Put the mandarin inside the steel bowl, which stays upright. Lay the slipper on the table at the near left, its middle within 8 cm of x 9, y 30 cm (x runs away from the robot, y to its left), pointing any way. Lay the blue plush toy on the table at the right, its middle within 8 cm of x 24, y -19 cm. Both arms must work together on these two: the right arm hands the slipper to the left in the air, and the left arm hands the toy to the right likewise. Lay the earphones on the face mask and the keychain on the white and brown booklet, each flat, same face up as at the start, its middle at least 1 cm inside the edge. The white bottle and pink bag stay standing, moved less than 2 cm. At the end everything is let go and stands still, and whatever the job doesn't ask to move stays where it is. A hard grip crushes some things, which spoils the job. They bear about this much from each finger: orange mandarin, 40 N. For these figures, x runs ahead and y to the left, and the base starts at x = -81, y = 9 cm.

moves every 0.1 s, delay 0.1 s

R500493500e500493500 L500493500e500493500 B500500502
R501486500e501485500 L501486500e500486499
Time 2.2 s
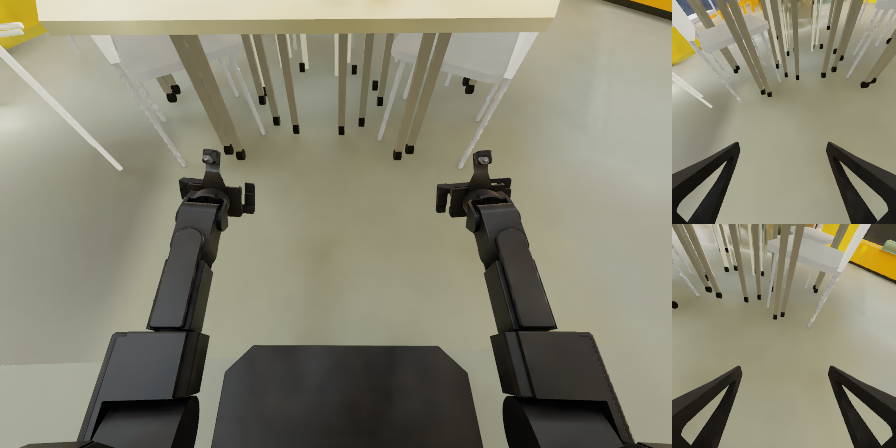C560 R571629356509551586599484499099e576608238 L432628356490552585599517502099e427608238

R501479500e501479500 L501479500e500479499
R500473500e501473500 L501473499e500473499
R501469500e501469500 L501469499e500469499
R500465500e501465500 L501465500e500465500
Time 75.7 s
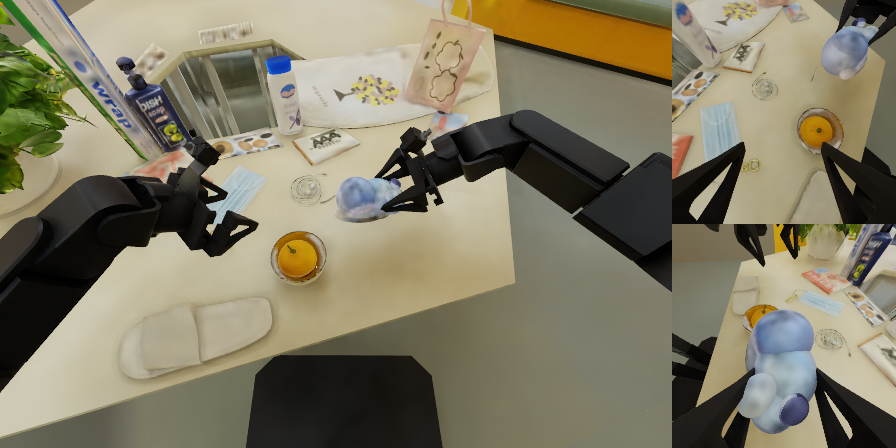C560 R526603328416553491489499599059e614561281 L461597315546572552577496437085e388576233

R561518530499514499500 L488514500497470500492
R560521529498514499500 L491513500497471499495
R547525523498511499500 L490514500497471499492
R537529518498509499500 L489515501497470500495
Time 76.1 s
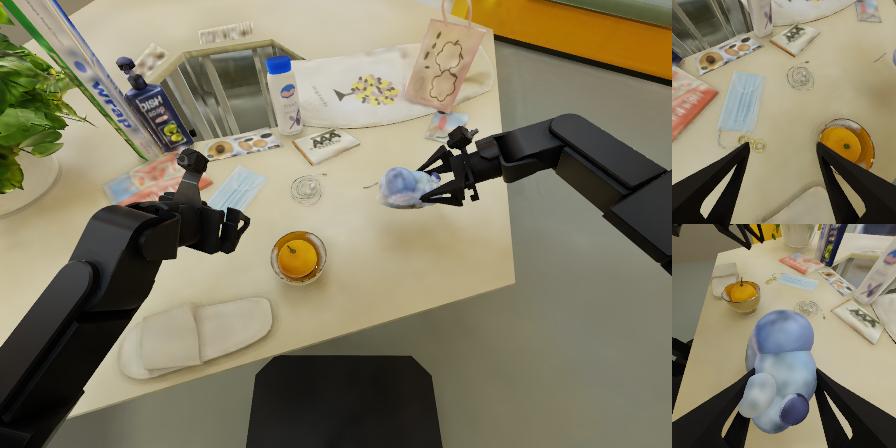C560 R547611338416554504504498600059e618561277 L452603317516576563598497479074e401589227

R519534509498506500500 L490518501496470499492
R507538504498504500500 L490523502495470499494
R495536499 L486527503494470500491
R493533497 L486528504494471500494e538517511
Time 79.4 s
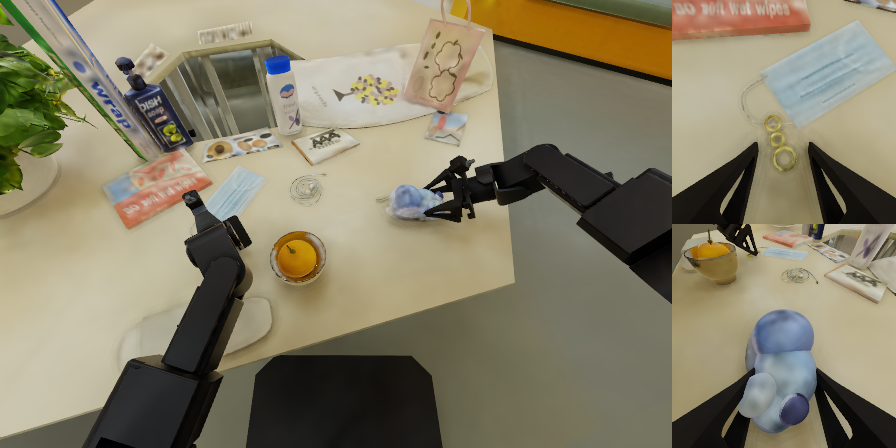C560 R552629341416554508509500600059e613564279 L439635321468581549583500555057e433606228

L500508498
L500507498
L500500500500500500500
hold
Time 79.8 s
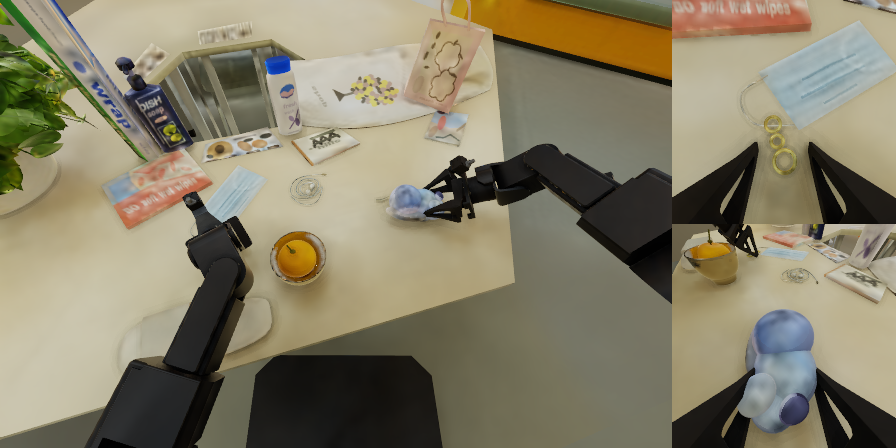C560 R552629341416554508509500600059e613564279 L439635322467580550583499556057e433606228

L500499499
hold
L501498499
L501497498
L501497498
R500499500500500500540 L501497499500500500495
R500499500500500500540 L501497499500500500495
R500499500500500501529 L502497500500501500490
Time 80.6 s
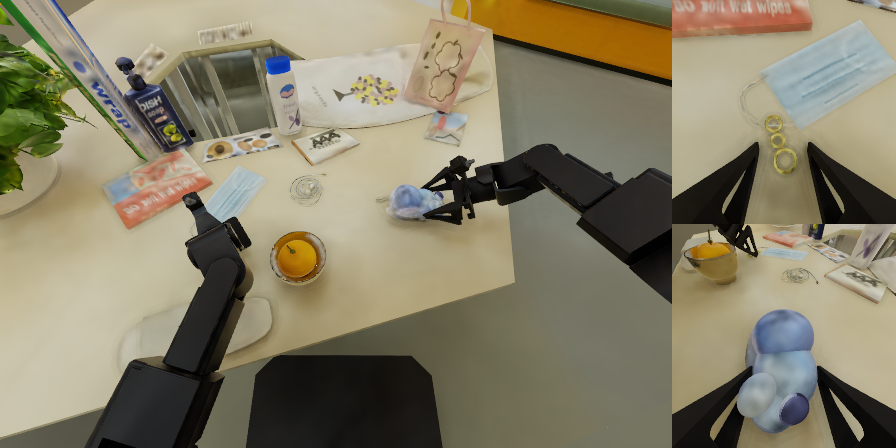C560 R552629341416554508509500600091e613565279 L438635322467581549583499556052e433606228

R500499500500500500509 L502497500501501500490
L501498500501501500490
L501498499500500500490
L501497500500500500490
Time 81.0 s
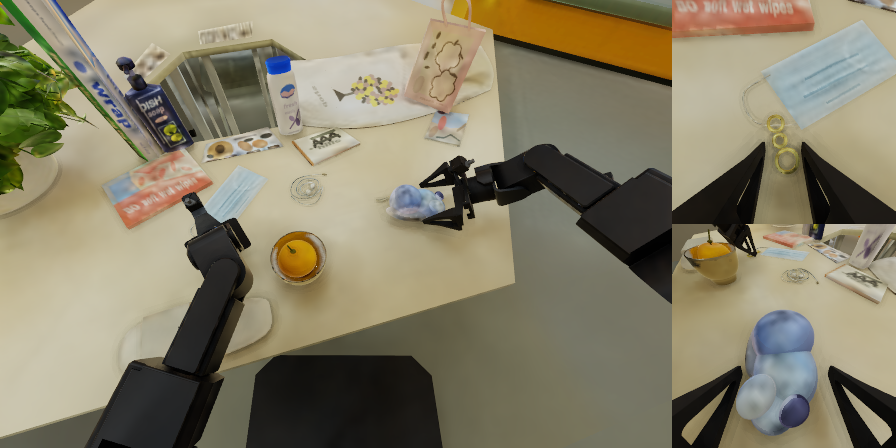C560 R552629341416554508509500600099e613565279 L438635321467581549583500556037e433606228

L501498501501501500490
L501498501501501500490
L501498500500500500490
L501498500500500500490
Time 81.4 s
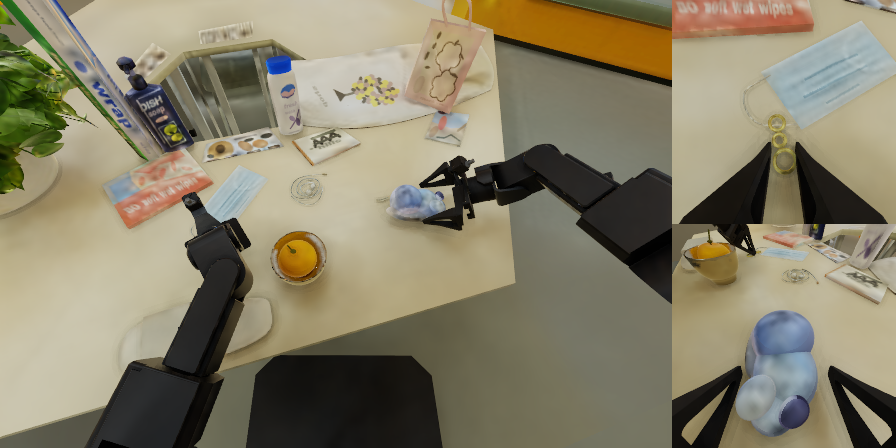C560 R552629341416554508509500600099e613565279 L438635321467580550583500556027e433606228

L501498500500500500495
L500499501500500500495
L500499501500500500495
L499498500500500500505
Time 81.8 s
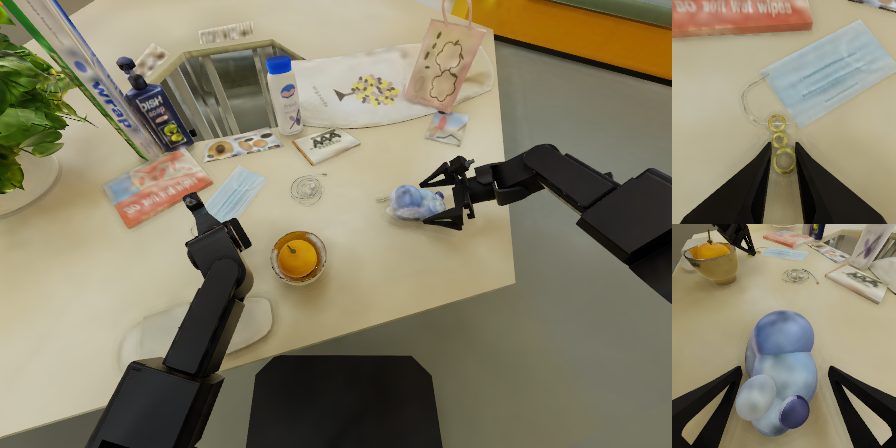C560 R552629341416554508509500600099e613564279 L439635321468581549583499555027e433606228

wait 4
R502496500 L500496501
R504493500 L500492501
R509479500 L501481503
R514466501 L502469505501501501500
R527452498503502499500 L509465519503506501500
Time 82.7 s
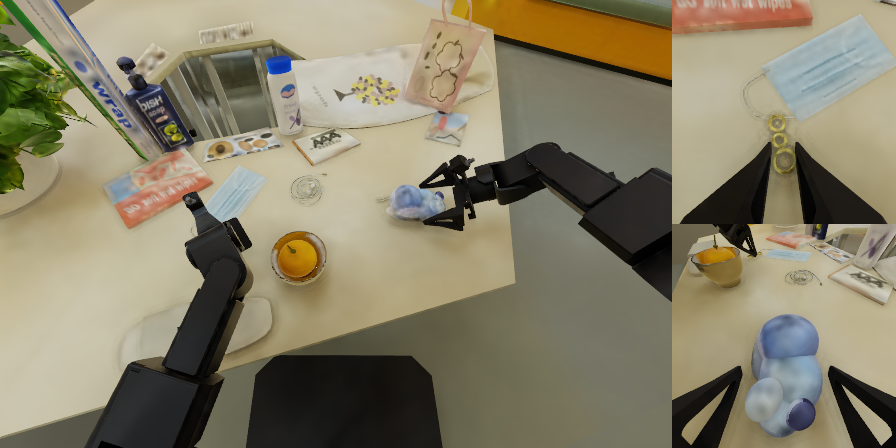C560 R553625339416554505508503600099e617563276 L440631320469583547584500555027e433605230

R533445495503504498500 L516467531504510501500
R537447481503507495500 L526478542502514501500
R538457468501510492500 L532486548502517501500
R538464454500509490500 L537496553500518501500
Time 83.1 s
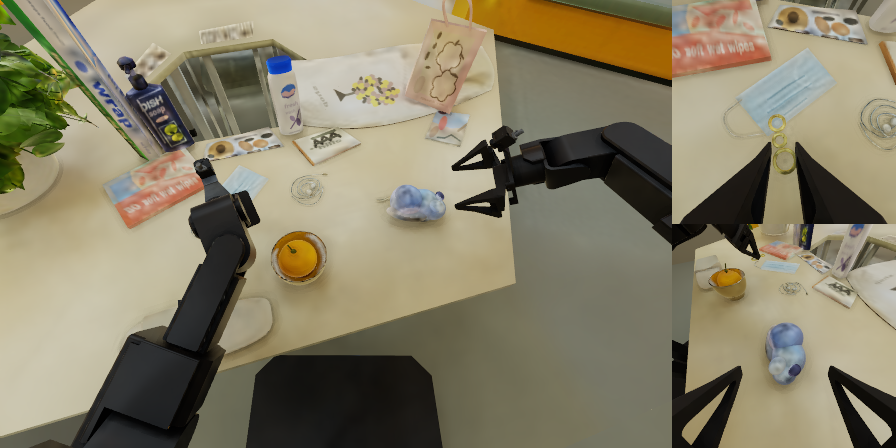C560 R564608335420558514519502598099e628555266 L449621332477580555591498541027e432604240

R535462453500509490500 L538501552498519501500
R526465460501506491500 L541502553498520500500
R519470468501504493500 L539500554499519501500
R509479482501502497500 L539502553498518501500
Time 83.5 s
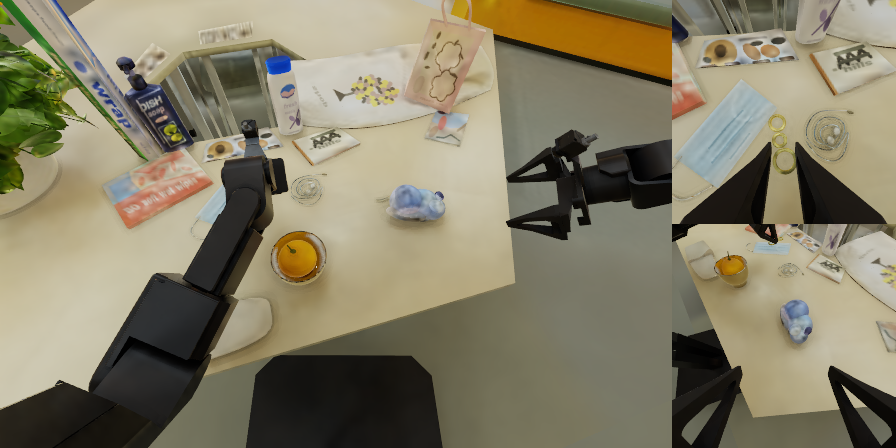C560 R580596318432569524535501594099e643540246 L468619356496580561600499508027e435598261

R503487489501501498500 L539503554498519501500
R501491498 L538504554497519502500
R500493498 L536505553497518502500e522468552
R502493501 L534508550497516501500e525465549
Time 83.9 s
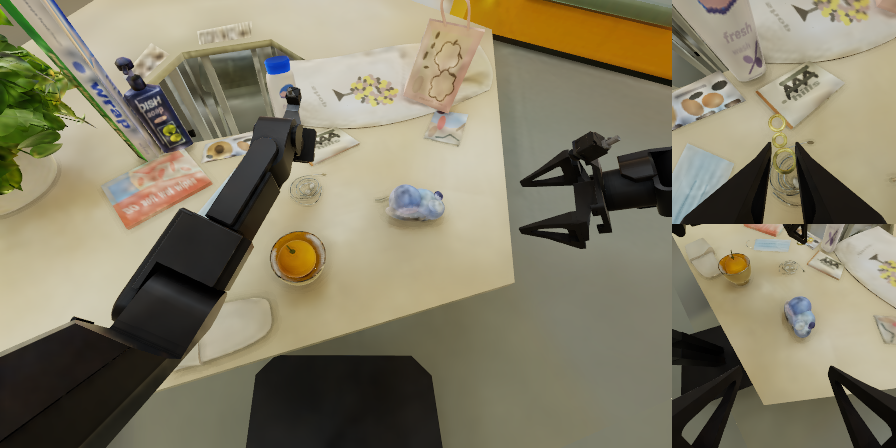C560 R580594315433570524535501594099e645535242 L486616378514579560597501477027e441587281

R501493501 L533513545496514500500
R502493501 L519525533496509502500
R502493501 L509534521495504502500
R502495501 L502542507494501501500
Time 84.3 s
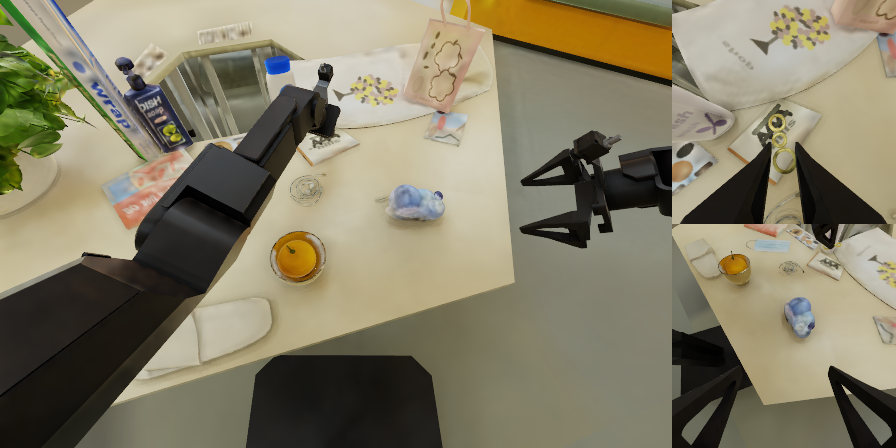C560 R580594315433570525535500594099e645535242 L497617393524577559592501461027e449576295

R500497501 L497547498494499501500
R499498500 L496533496495499501500
L496521495496499502500
L499503501
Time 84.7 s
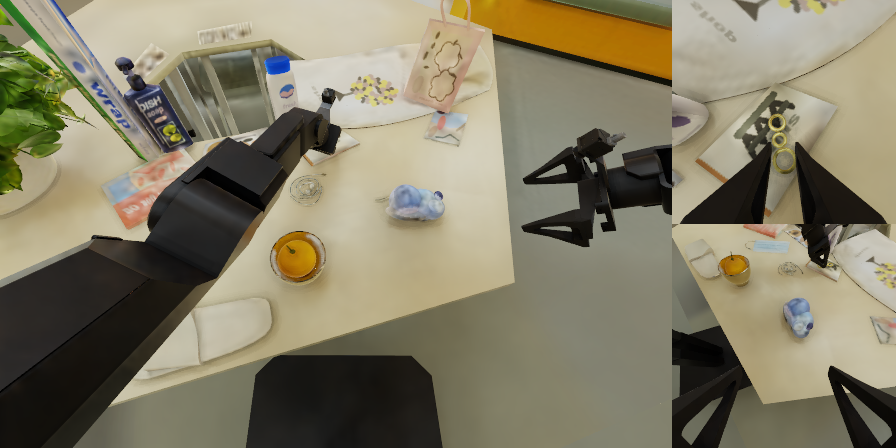C560 R580593315433570525535500594099e645534241 L497633393523581554592500461027e454572299

L502499502
hold
hold
hold
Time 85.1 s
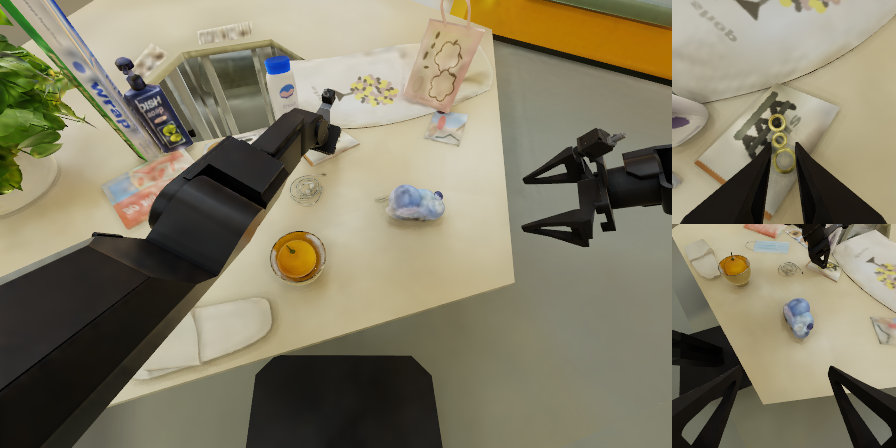C560 R580593315433570525535500594099e645534241 L497632393523580555592500461027e454571299

hold
hold
hold
hold
